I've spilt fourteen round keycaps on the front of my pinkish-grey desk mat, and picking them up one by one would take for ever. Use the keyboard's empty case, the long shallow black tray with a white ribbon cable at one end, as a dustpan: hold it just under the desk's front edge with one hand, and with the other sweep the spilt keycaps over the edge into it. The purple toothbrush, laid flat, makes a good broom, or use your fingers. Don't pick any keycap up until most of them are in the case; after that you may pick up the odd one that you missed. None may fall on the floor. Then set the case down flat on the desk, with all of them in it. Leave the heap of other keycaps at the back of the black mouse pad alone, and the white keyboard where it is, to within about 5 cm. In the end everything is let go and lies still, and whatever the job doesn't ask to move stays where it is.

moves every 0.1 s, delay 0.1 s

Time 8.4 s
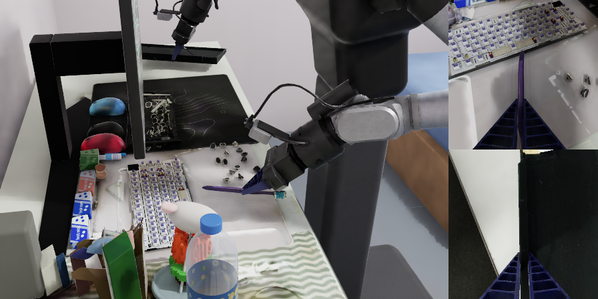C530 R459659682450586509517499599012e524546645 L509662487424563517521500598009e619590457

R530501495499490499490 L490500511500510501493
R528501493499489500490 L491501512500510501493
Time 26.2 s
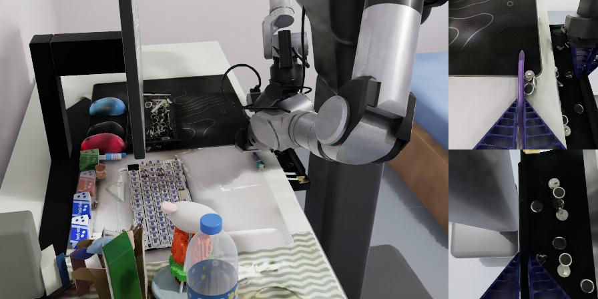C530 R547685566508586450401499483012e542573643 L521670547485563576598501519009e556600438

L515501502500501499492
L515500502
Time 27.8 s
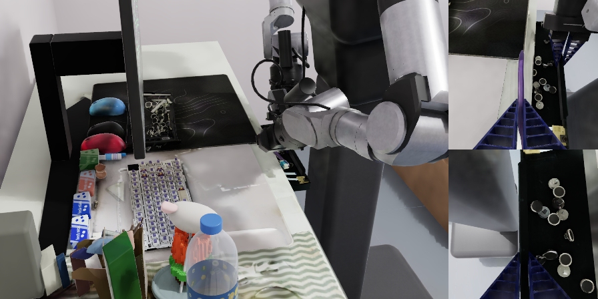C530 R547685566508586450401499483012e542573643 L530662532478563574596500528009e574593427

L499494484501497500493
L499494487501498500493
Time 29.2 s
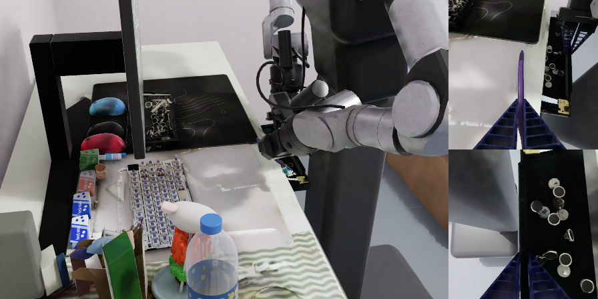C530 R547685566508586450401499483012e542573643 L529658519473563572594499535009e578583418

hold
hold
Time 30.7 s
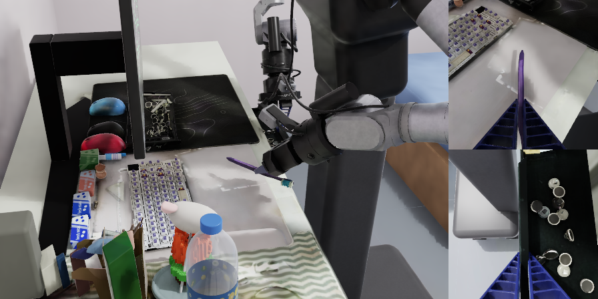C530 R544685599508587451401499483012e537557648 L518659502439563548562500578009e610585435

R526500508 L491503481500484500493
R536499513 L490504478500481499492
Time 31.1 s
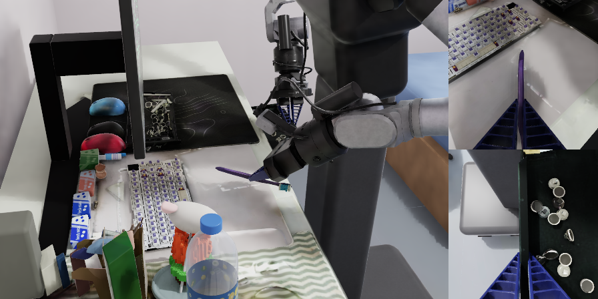C530 R555685602508586450402499482012e545556650 L513660494428562532541500591009e618587449

R516474507 L492505477500482499493
R505466504 L493509482500485499492
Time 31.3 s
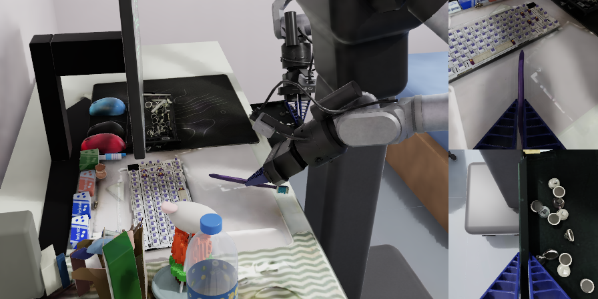C530 R558680604508586450402499482012e548551651 L511660489425562522528500596009e621589457

R503464502 L495514485500488499492
R501478500 L499510492500493499492
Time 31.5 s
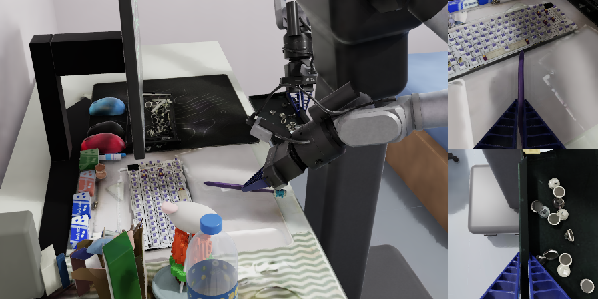C530 R559673604508586450402499483012e548545651 L509662486423562516520500598009e622590462

R500478500 L501513497
R498469502 L501519499
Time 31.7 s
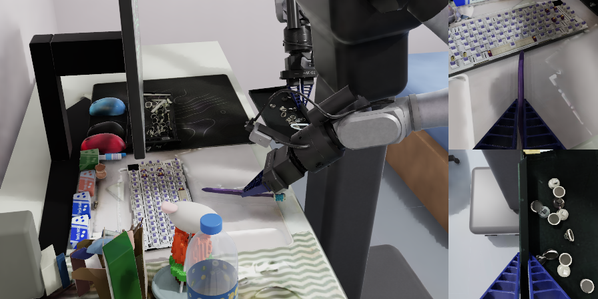C530 R559669604508586450401499483012e548540651 L510664486423563514518500598009e621591465

R499478501 L501515499
R487489498 L500508499
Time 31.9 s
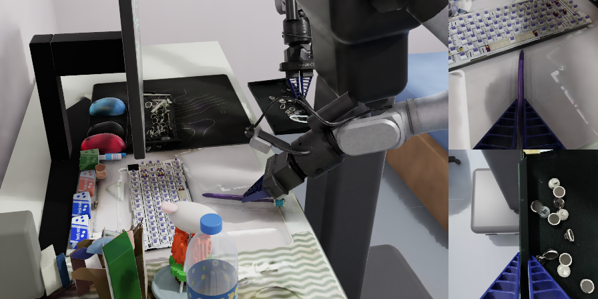C530 R558663604508586450402499483012e546535651 L510668486424563514518500598009e620591465

R472491499 L499506500
R470492499 L500506500
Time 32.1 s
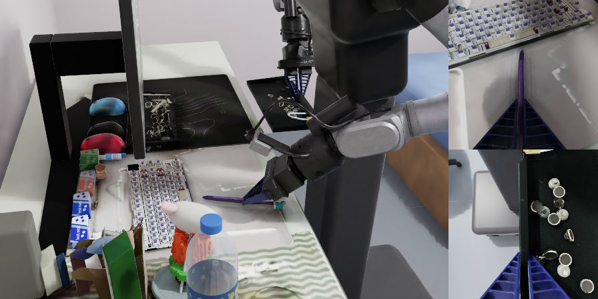C530 R553662604508586450401500484012e543533651 L510669486423563514518500598009e620592465

R471496497 L500504500500500500528
R468499497 L500501500500500500528
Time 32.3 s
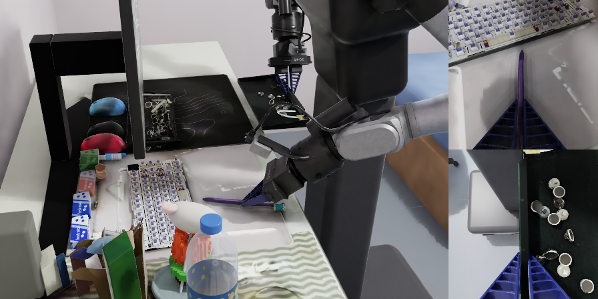C530 R548661603508586450401500484012e540532650 L510670486423563514518500598015e620592465

R464500499 L500501500500500500521
R465501500 L500501499500500500505
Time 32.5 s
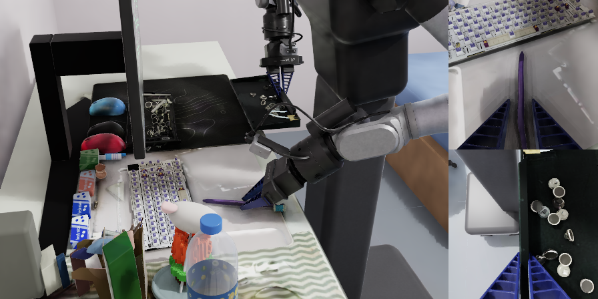C530 R542661603508586450401500483012e537532649 L510670486423563514518500598033e620592465

R463501500
R464501499
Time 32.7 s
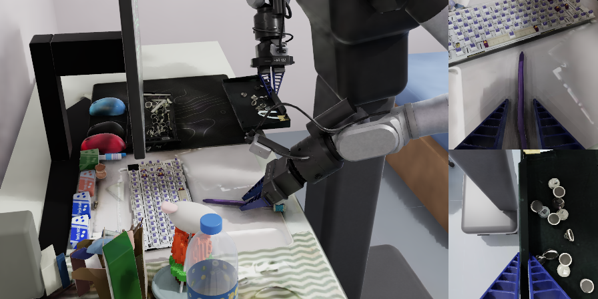C530 R534661602508586450401500483012e534532649 L510670486423563514518500598036e620592465

R465502499 L501491499
R464502499 L501481499
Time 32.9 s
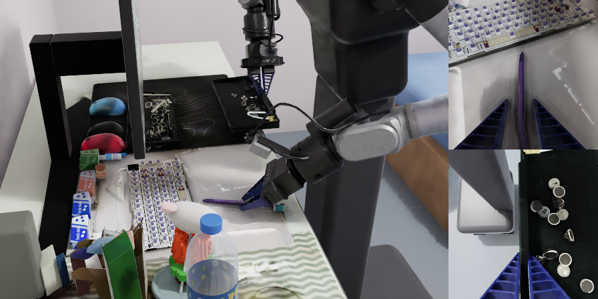C530 R527661602509586450401500483012e532533648 L510669485423563514518500598036e620592465

R464502499 L501478499e506492491
R467504500 L501480496e505492488
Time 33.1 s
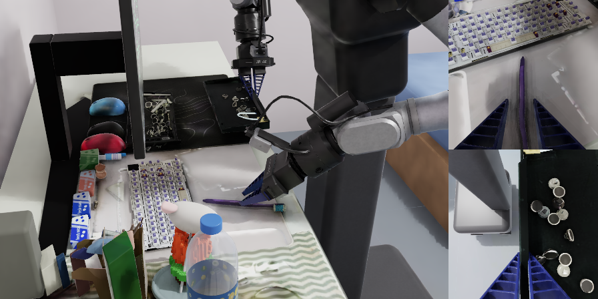C530 R520662601508586450401500483012e530535647 L510664485423563514517500598036e621590463

R472505500 L502482495
R476504501 L502485494
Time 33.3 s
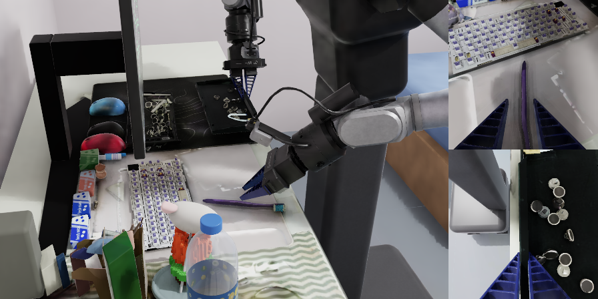C530 R515663601509586450402500483012e528536647 L510660484423562514518500598036e622589461

R479503500 L502488495
R486502501 L501492497
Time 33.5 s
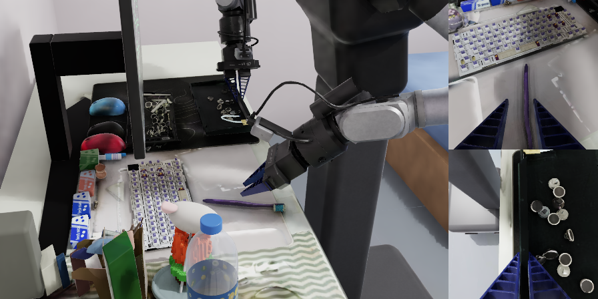C530 R511663601509586450402500483012e526537646 L510658483423562514518500598036e623588460

R492505501 L501497498
R496508501
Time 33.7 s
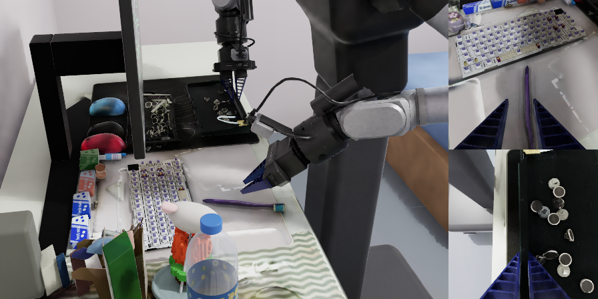C530 R509664601508586450402499482012e525539646 L510657483423562514518500598036e623587459

R498508501
R498507502
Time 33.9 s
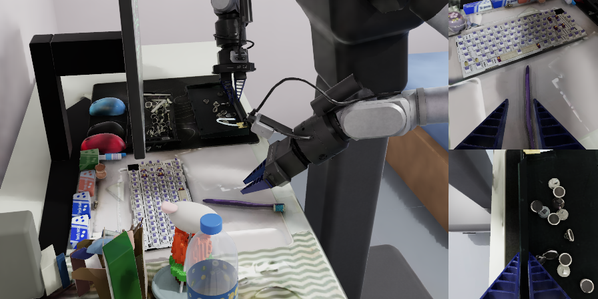C530 R510666601509586450402500482012e525540646 L510657483423562514518500598036e623587459

R497506501
R498505501
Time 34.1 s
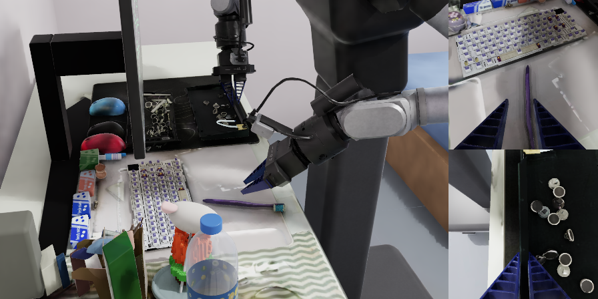C530 R509667601509586450402500482012e525541646 L510657483423563514518500598036e623587459

R498505501
R498505502
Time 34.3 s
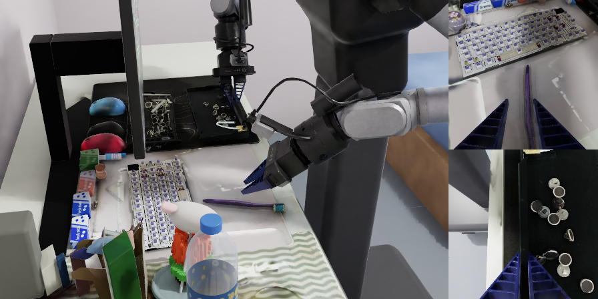C530 R509668601509586450402500482012e524542645 L510657483423563514518500598036e623587459

R498504502
R498503502
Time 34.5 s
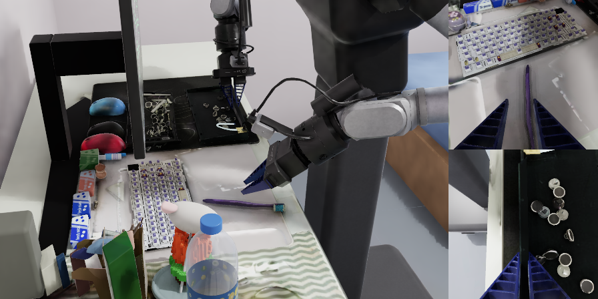C530 R509669601508586450402499482012e524542645 L510657483423563514518500598036e623587459

R499502501
R499501501
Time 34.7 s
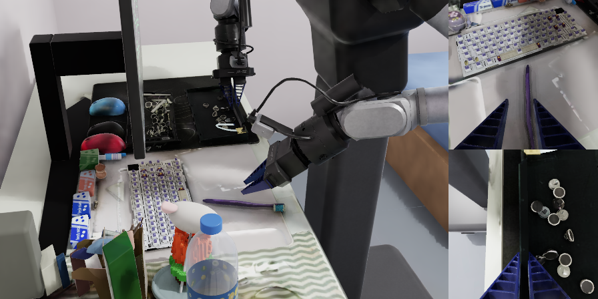C530 R509669601509586450402500482012e524543645 L510657483423563514518500598036e623587459

R499501501
R498501501
R499502501
R499501501
R499501501
R498502501
R498501501
R499501501
R499502501
R499502501
R499501501501500500516
R499501501501500500516
R499500501500500500513
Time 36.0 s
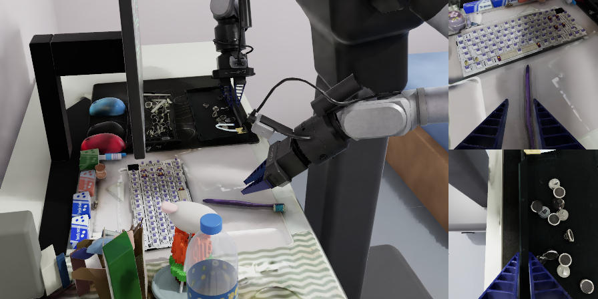C530 R509669601509586451402500482025e524543645 L510657483423563514518500598036e623587459

hold
R499487502
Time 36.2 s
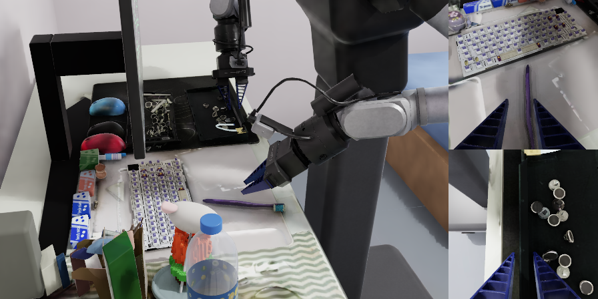C530 R509669601509586450402500482026e524542645 L510657483423563514518500598036e623587459

R499474502
R498467504
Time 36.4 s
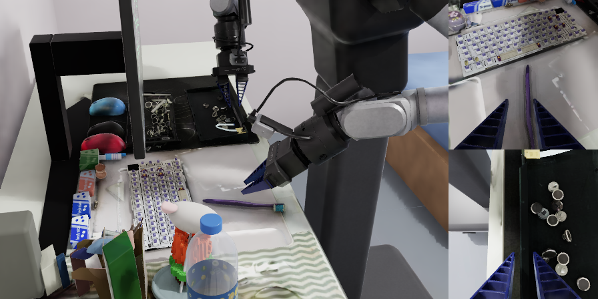C530 R509664601509586450402500482026e526538646 L510657483423563514518500598036e623587459

R498467506
R496468514
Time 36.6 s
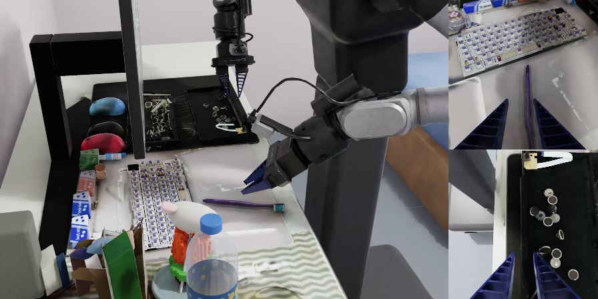C530 R509657603509586450402500482027e528532647 L510657483423563514518500598036e623587459

R494469519
R495483513
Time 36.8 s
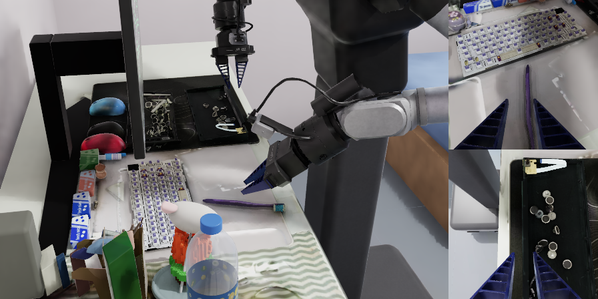C530 R509650606510586450402500482027e531528647 L510657483423563514518500598036e623587459

R497495505
R498500501
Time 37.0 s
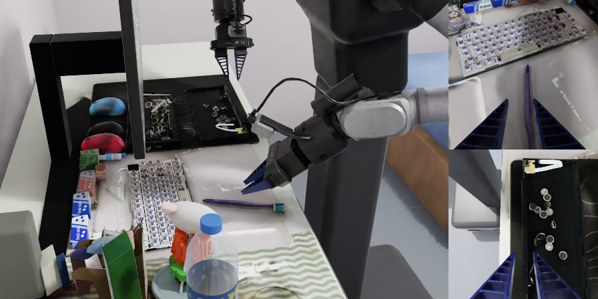C530 R508649607509586450402500482027e533526647 L510657483423563514518500598036e623587459

R498500501
R498500501
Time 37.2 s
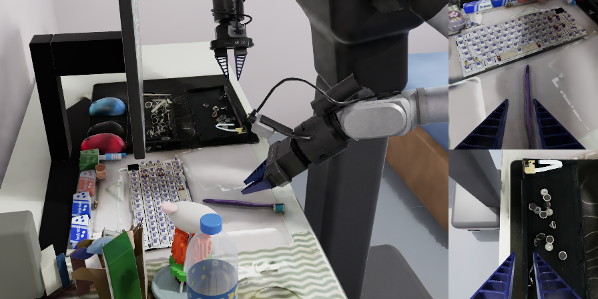C530 R508649607509586450402500482027e533526647 L510657483423563514518500598036e623587459

hold
hold
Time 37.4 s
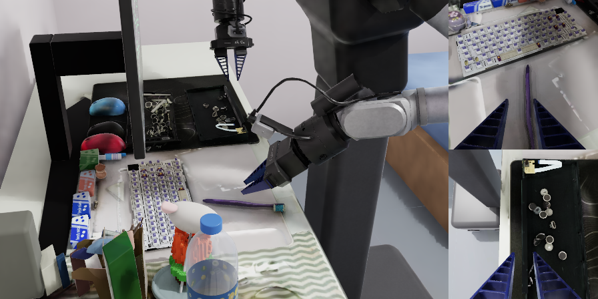C530 R508649607509586450402500482027e533526647 L510657483423563514518500598036e623587459

hold
hold
